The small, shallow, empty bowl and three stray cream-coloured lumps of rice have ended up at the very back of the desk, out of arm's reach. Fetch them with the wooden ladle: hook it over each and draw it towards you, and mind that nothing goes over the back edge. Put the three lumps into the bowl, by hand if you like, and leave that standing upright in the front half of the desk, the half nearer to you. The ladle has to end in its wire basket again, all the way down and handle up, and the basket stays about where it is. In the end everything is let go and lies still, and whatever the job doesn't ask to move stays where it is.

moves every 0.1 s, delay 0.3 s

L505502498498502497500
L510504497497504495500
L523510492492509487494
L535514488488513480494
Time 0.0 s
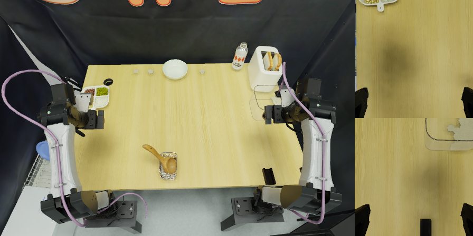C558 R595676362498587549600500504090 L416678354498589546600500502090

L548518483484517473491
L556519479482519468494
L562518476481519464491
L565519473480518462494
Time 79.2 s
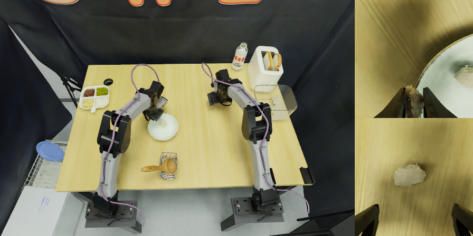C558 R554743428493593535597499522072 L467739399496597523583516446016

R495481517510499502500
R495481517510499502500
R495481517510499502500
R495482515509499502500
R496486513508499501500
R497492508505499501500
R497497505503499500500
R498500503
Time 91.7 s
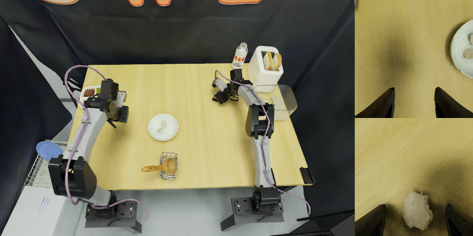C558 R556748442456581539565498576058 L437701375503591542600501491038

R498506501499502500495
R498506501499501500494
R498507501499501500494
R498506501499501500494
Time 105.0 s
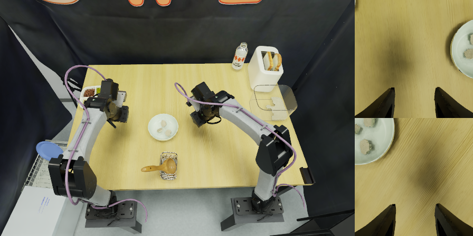C558 R523710377481594529581498559038 L437701375503591542600501491038

done
